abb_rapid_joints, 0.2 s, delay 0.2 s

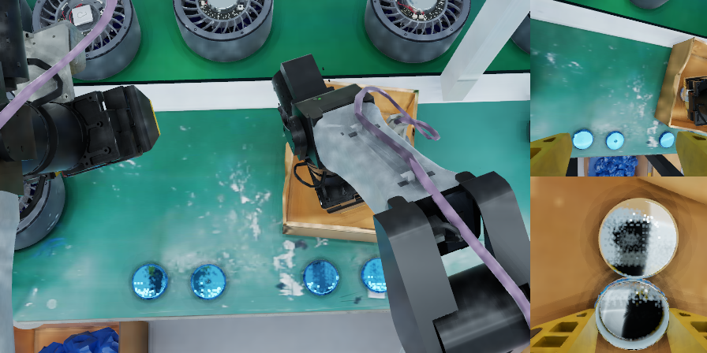R joints 18 104 60 -47 15 94, 294 -115 18, 6 -25 -97, -97 -25 0, 45. L joints 5 76 86 -79 15 -9, 272 151 264, 37 -23 -90, 15 -94 30, 69. Camera 52 0 816, 30 -1 -96, -3 -100 0
T_ROB_R: MoveAbsJ [18.4,103.9,59.5,-46.8,14.8,94.0], vmax, fine, tool0;
T_ROB_R: g_MoveTo 44.5;
T_ROB_L: MoveAbsJ [5.5,75.7,86.0,-79.1,15.2,-9.4], vmax, fine, tool0;
T_ROB_L: g_MoveTo 69.1;

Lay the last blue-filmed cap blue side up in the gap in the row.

T_ROB_R: MoveAbsJ [18.1,97.3,72.1,-64.3,13.4,93.7], vmax, fine, tool0;
T_ROB_R: g_MoveTo 31.7;
T_ROB_L: MoveAbsJ [6.1,78.5,82.3,-77.4,27.5,-23.6], vmax, fine, tool0;
T_ROB_L: g_MoveTo 70.1;
